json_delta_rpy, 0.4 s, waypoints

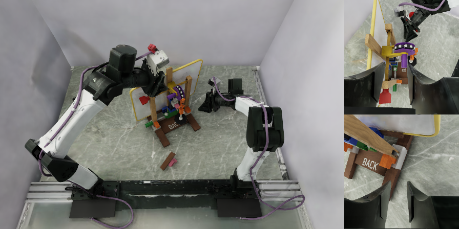R 392 -178 85, 37 78 -50, 72 -58 -38, 29. L 305 11 376, 46 -79 -42, -87 -48 -5, 42. Camera -180 -11 963, 51 -2 -86, -1 -100 1

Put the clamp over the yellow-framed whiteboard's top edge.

{"right": {"position": {"x": -18.8, "y": 23.8, "z": 68.1}, "rotation": {"roll": -3.5, "pitch": -10.4, "yaw": 9.1}, "grip": 0.35}, "left": {"position": {"x": -45.0, "y": -11.2, "z": -53.7}, "rotation": {"roll": 5.3, "pitch": 6.7, "yaw": 6.5}}}
